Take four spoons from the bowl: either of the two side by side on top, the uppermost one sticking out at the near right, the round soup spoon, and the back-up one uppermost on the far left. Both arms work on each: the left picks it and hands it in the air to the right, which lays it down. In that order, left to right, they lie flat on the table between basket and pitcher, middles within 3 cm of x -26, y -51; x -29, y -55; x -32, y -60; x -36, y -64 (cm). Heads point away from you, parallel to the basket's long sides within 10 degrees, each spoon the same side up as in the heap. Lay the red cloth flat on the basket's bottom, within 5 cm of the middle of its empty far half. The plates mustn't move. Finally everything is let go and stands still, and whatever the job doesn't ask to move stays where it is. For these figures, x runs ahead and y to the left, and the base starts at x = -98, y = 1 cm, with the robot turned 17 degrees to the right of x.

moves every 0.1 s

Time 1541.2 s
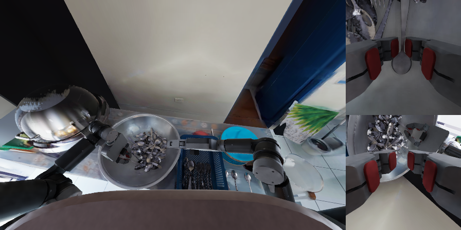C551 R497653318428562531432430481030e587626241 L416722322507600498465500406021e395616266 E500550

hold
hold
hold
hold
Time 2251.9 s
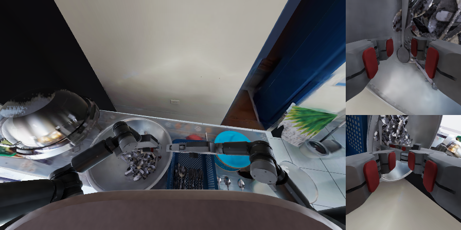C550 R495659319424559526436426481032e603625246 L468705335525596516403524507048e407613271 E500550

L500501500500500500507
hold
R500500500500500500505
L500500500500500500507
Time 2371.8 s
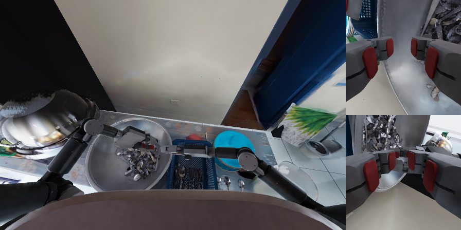C550 R486670322412541522455412483033e610623248 L470689335562577511424563486044e396616265 E500550

R507496500497501508500 L497512496500507503505
R507496500497500508500 L496512496500507504500
R506496499497500508500 L497510496500506504500
R504498501498500504500 L498506498500503502507
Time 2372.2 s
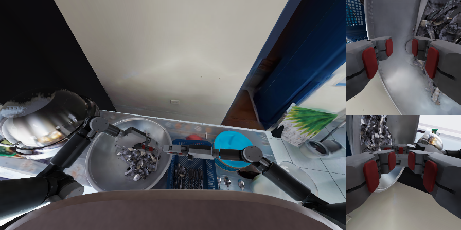C550 R489668322407530521466407487031e614622250 L469694333559581504419559494046e395613270 E500550

R503499501499500504500 L498505499500503501500
R504497500498500506500 L498508497500504502500
R505497500498500505506 L498508497501504503506e494495507
R504496501499501505500 L498508497500504503500e493495507
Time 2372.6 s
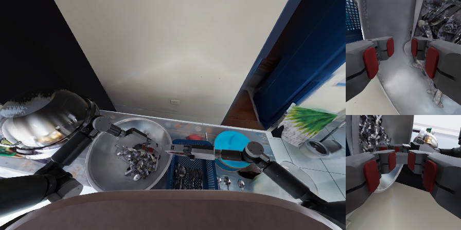C550 R491667321405525520473404489032e614621250 L468696332557582502418557498044e395612272 E500550

R503498501499501505500 L497508497500504502500
R502498500498500505505 L498507497500503502507
R502498500499500503500 L499505498500502502500
R501498501 L499504498500503501500
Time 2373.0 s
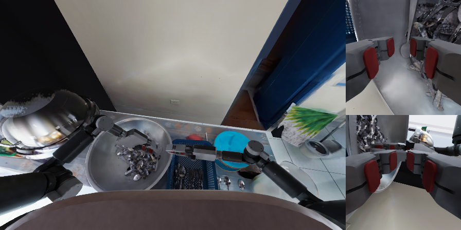C550 R492666321404519520479403491028e612622250 L467699331554584499416554502044e394610274 E500550

L499504498500503501507e494495506
R500501500500500500505 L499504499e493495506
L497504499500502501500
L498504498500502501506
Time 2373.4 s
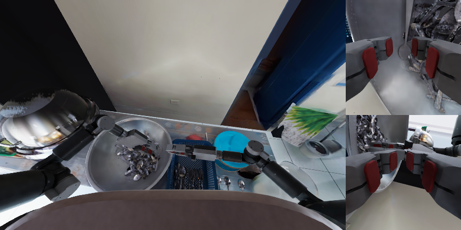C550 R492666321404519520479403491029e612622250 L467701330553585497415553505047e393608277 E500550

R500500500500500500506 L499503499500502501500
L500503499
L500502499500501501500
R500500500500500500505 L499502499e494495505
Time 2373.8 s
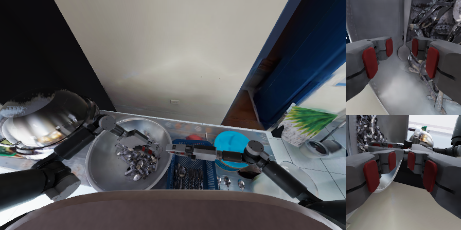C550 R492666321404519520479403491032e612622250 L467702330552585496415552507045e393607277 E500550

L500502499500501501500e493494506
L497503499
L499503499500502501506
L499503499
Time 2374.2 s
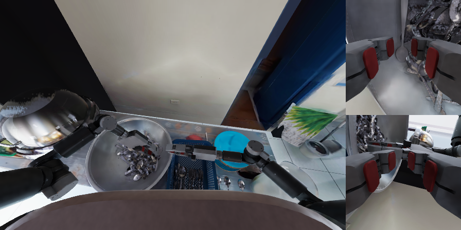C550 R492666321404519520479403490030e612622250 L466703330550586495414551508043e392606279 E500550

L500502500
L500502499500501501506
R500500500500500500506 L500502499
L500502499500502500500e495495505
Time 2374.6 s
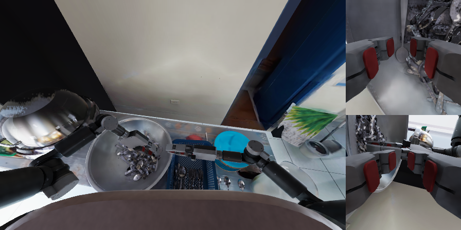C550 R492666321404519520479403490031e612622250 L466704329550587494414550509041e393605280 E500550

L499502499500502500506e494494506
R500501500500500500506 L498502500
hold
L500500500500500500506
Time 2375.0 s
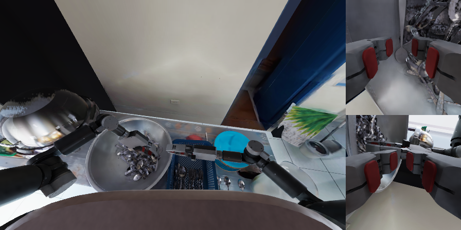C550 R492666321404519520479403490025e612622250 L466704329549587494414550510047e391604281 E500550

hold
hold
L500500500500500500505
hold
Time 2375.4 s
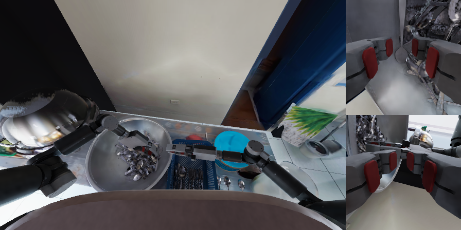C550 R492666321404519520479403490027e612622250 L466704329549587494414550510048e391604281 E500550

R500500500500500500505
hold
hold
R500500500499500500507
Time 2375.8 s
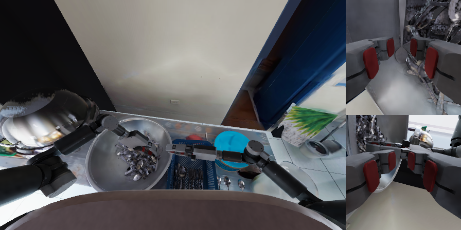C550 R492666321404519520479403490032e612622250 L466704329549587494414550510041e391604281 E500550

hold
hold
R500500500500500500505
hold
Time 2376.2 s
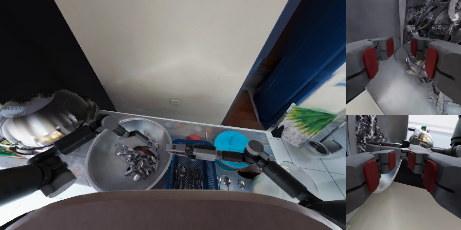C550 R492666321404519520479403491030e612622250 L466704329549587494414550510045e391604281 E500550

L500501500500500500506
hold
hold
L500500500500500500506
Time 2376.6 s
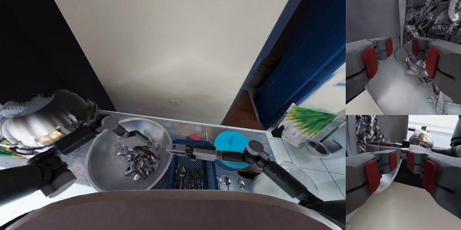C550 R492666321404519520479403491028e612622250 L466704329549587494414550510047e391604281 E500550

hold
R500501500500500500505
L500500500500500500507
hold
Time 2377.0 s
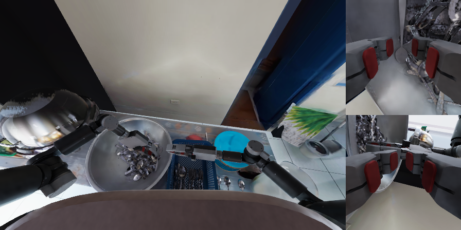C550 R492666321404519520479403491028e612622250 L466704329549587494414550510043e391604281 E500550

R500500500500500500507
L500500500500500500507
hold
hold
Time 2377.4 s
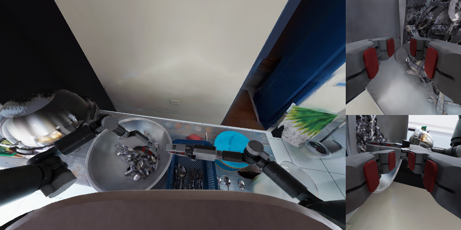C550 R492666321404519520479403491033e612622250 L466704329549587494414550510040e391604281 E500550

L500501500500500500507
hold
hold
L500500500500500500507
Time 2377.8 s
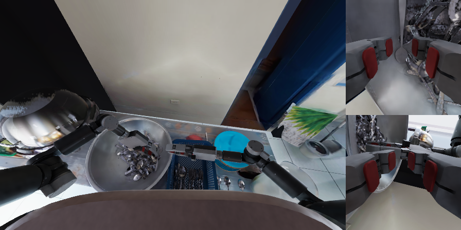C550 R492666321404519520479403491030e612622250 L466704329549587494414550510047e391604281 E500550

hold
hold
L501500500500500500506
hold
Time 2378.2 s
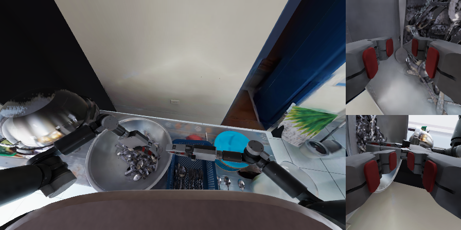C550 R492666321404519520479403491027e612622250 L466704329549587494414550510044e391604281 E500550

hold
R500500500500500500506
L500500500500500500505
hold
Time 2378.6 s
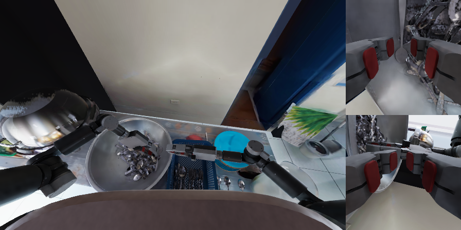C550 R492666321404519520479403491025e612622250 L466704329549587494414550510043e391604281 E500550

R500500501500500500506
L500501500500500500505
hold
R500501500500500500506
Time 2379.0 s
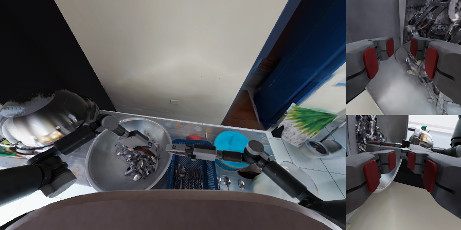C550 R492666322404519520479403491032e612622250 L466704329549587494414550510042e391604281 E500550

L500500500500500500507
hold
R500500500500500500506
L500500500500500500507
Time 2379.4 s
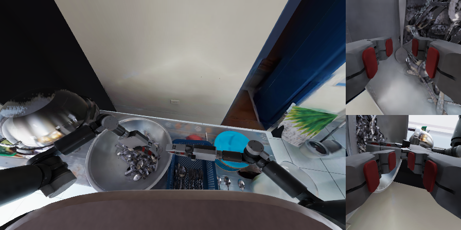C550 R492666321404519520479403491032e612622250 L466704329549587494414550510048e391604281 E500550

hold
R500501499500500500505
L500500500500500500508
hold
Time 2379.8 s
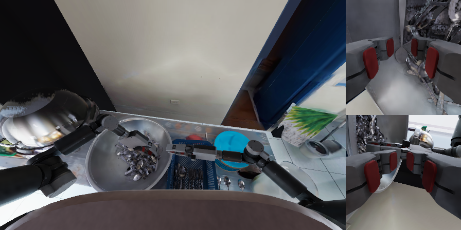C550 R492666321404519520479403491028e612622250 L466704329549587494414550510042e391604281 E500550

hold
L500501500500500500508
hold
hold
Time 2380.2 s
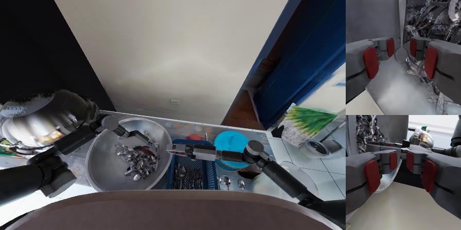C550 R492666321404519520479403491029e612622250 L466704329549587494414550510044e391604281 E500550

R500500500500500500506 L500500500500500500508
hold
hold
R500500501500500500506 L500500500500500500508
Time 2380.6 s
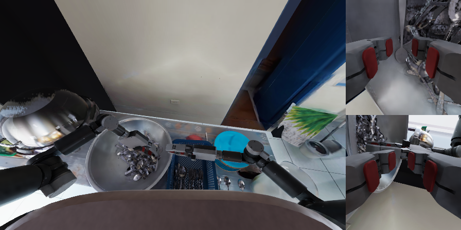C550 R492666321404519520479403491032e612622250 L466704329549587494414550510048e391604281 E500550

hold
hold
L500500500500500500507
hold
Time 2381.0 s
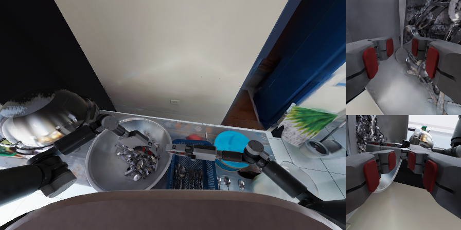C550 R492666321404519520479403491030e612622250 L466704329549587494414550510044e391604281 E500550

hold
L499501500500500500506
hold
hold
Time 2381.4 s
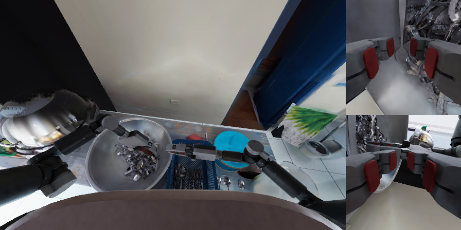C550 R492666321404519520479403491027e612622250 L466704329549587494414550510044e391604281 E500550

L500500500500500500505
R500500500500500500506
hold
L502503499501499501483
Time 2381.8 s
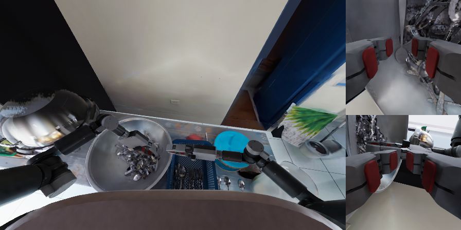C550 R492666321404519520479403491025e612622250 L466704329549587494414550510048e391604281 E500550

R500501500500500500507 L504506498501499503480
L504507496500500503495
L504505498
R500500500500500500506 L503505499501500502500
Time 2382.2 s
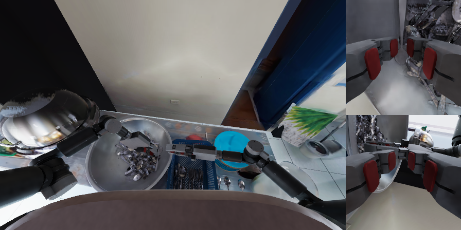C550 R492666321404519520479403491033e612622250 L467707329546589495412546510024e393605281 E500550

L503504499
L504504498501500501500
R500500500500500500505 L503504498500499502505
L502504498e499499501
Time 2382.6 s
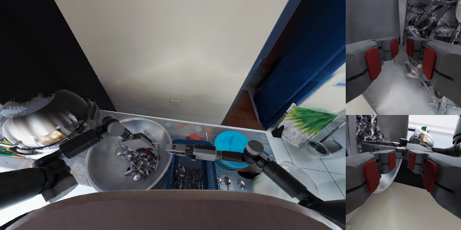C550 R492666321404519520479403491028e612622250 L469708328544590496411544510021e394606280 E500550

L502503499e498499501
R500500500500500500505 L500503500501500501505
L501502499
L502502498
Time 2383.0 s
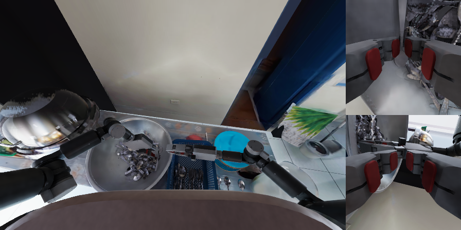C550 R492666321404519520479403491024e612622250 L469709328543590497410543510020e394606280 E500550

L502502499500500501500
L501502500
L501502500500500501500
R500500500500500500505 L501503499
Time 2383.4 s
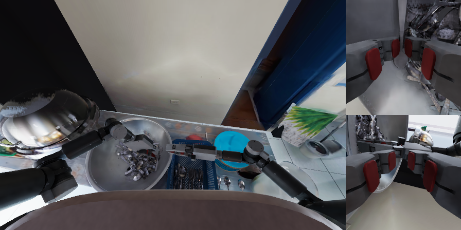C550 R492666321404519520479403491032e612622250 L469710327542591497410542510020e395606280 E500550

L502502499501499501500
L502502499
L502503498
L501503499
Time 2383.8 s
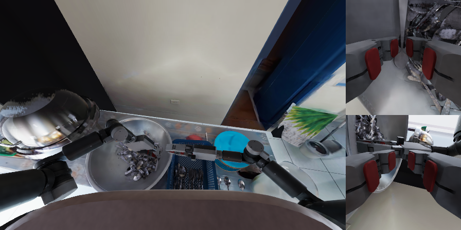C550 R492666321404519520479403491029e612622250 L470711328541591498409541510025e396607279 E500550

L501502499500500501500
hold
hold
L500501500500500500506
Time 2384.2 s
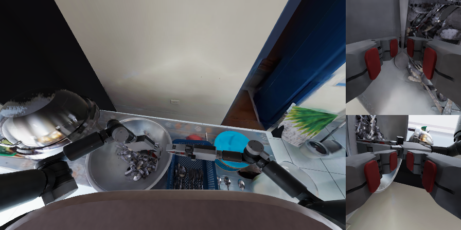C550 R492666321404519520479403491029e612622250 L470711327541591498409541510025e396607279 E500550

hold
L500500500
hold
hold
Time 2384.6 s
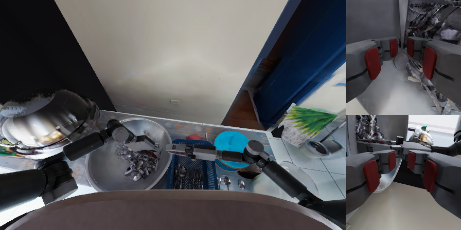C550 R492666321404519520479403491032e612622250 L470711327541591498409541510026e396607279 E500550

hold
hold
hold
R500500500500500500505
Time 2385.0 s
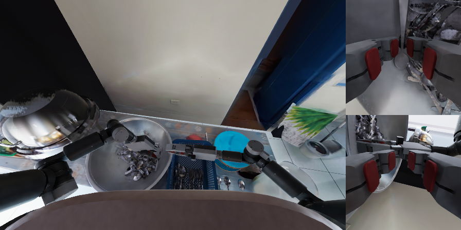C550 R492666321404519520479403491031e612622250 L470711327541591498409541510022e396607279 E500550

hold
hold
R500501500500500500507
hold
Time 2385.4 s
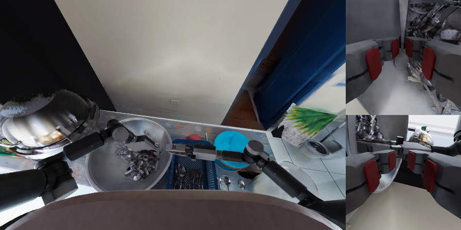C550 R492666321404519520479403491032e612622250 L470711327541591498409541510021e396607279 E500550

hold
L500501500500500500505
hold
hold
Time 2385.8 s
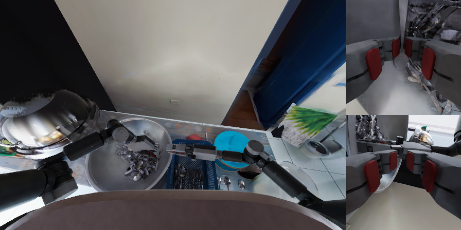C550 R492666321404519520479403491029e612622250 L470711327541591498409540510023e396607279 E500550

L500500500500500500505
hold
hold
hold
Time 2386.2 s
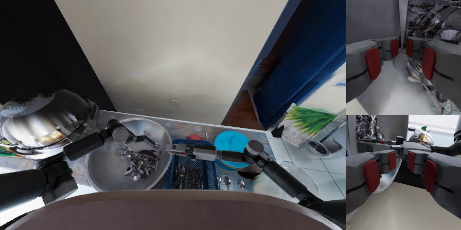C550 R492666321404519520479403491032e612622250 L470711327541591498409540510024e396607279 E500550

hold
hold
hold
R500500500500500500505 L500500500500500500505
